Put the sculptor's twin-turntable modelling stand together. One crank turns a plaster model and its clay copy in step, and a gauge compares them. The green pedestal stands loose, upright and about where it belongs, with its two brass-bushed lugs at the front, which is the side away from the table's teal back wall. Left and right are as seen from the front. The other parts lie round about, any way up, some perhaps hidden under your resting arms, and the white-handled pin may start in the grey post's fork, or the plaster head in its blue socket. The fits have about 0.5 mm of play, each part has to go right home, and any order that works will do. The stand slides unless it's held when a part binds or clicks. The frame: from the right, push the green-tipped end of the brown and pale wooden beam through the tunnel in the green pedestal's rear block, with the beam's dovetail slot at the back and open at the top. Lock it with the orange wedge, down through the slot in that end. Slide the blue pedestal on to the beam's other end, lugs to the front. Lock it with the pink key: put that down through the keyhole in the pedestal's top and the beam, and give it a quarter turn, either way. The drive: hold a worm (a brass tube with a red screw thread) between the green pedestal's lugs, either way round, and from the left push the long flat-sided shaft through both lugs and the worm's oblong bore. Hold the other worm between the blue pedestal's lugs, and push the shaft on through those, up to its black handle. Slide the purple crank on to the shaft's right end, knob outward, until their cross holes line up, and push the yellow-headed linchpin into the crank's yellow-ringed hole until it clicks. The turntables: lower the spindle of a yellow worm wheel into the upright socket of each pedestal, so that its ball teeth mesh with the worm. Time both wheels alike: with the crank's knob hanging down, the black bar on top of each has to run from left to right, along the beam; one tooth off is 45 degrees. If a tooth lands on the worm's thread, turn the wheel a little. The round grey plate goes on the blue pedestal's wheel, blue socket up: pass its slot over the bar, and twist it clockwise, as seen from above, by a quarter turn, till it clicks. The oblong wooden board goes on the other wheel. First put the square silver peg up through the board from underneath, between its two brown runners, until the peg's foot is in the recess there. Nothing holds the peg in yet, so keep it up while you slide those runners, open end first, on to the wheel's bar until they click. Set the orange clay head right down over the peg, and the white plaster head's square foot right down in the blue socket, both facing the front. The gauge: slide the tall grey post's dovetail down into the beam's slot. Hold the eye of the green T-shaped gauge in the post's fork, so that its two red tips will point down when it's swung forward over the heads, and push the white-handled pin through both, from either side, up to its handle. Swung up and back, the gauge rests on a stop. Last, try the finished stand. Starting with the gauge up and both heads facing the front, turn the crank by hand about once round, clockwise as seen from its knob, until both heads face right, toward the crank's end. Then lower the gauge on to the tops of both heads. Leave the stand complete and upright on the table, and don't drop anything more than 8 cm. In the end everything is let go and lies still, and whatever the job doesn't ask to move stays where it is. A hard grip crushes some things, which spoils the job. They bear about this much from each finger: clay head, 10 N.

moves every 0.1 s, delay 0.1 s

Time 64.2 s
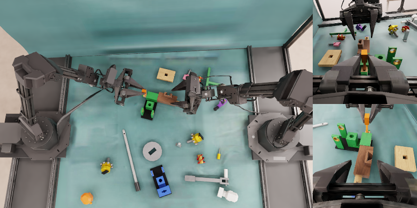C574 R509745328416553508510501599054 L483740333597511479478504403011

L499500500
hold
hold
hold
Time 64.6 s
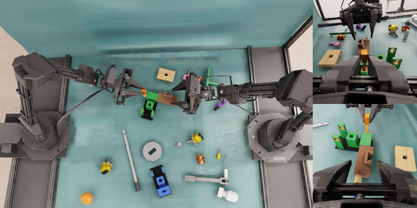C574 R509745328416553508510501599054 L483740333597511479478504403011

L499496500
L499490500
L499490501499502501490
L499490501498504499490
L499491503498505498490
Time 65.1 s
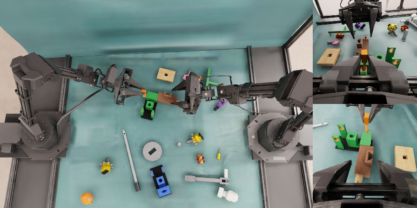C574 R509745328416553508510501599054 L483740333596514476476501403011

L500491505498506497490
L501492505499504497490
L501492505500502497490
L501492504
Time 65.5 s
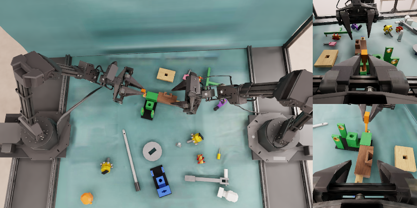C574 R509745328416553508510501599054 L483740333595512471471499404011

L501493504
L501493504
L501493504
L501494503
